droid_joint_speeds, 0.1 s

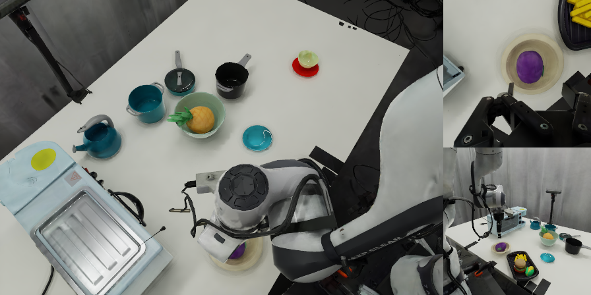R joints -26 17 59 -143 -28 149 -91, 371 275 152, 0 1 -100, -54 -84 0, 76. Camera 287 389 890, 35 -29 -89, -64 -77 0

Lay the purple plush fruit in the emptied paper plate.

done
